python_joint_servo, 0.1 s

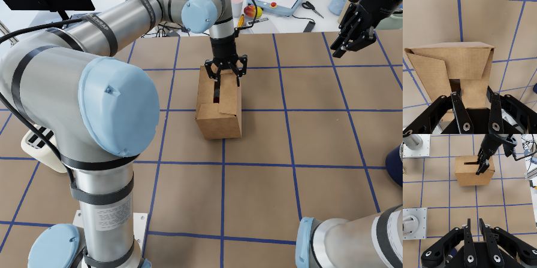R joints 76 -92 91 -87 -75 -103, 506 -298 340, 0 25 -97, 100 -3 -1, 26. L joints -109 -123 -72 -89 76 -14, 549 -19 160, -31 -14 -94, -2 -99 16, 61. Camera 1 -2 775, 49 10 -87, 6 -100 -8
right.servo_j([1.321, -1.597, 1.596, -1.521, -1.315, -1.798])
right.gripper.move(0.026)
left.servo_j([-1.899, -2.155, -1.252, -1.554, 1.334, -0.250])
left.gripper.move(0.061)

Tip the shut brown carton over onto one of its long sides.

left.servo_j([-1.824, -2.096, -1.341, -1.522, 1.230, -0.141])
left.gripper.move(0.020)
